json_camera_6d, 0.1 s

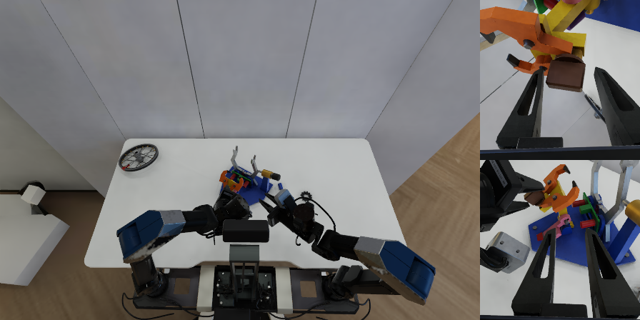R 84 129 831, -65 -44 62, 74 -55 38, 27. L -60 122 926, -2 -40 92, -46 82 35, 47. Camera 951, -1 -57 -82
{"right": {"position": [0.084, 0.129, 0.831], "rotation": [-0.180, -0.706, -0.685, 0.743, -0.554, 0.376], "gripper": 0.027}, "left": {"position": [-0.060, 0.122, 0.926], "rotation": [0.888, 0.415, 0.199, -0.460, 0.817, 0.348], "gripper": 0.047}}

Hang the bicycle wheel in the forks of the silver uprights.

{"right": {"position": [0.084, 0.129, 0.831], "rotation": [-0.179, -0.706, -0.685, 0.743, -0.554, 0.377], "gripper": 0.027}, "left": {"position": [-0.058, 0.129, 0.903], "rotation": [0.893, 0.406, 0.191, -0.449, 0.814, 0.368], "gripper": 0.049}}
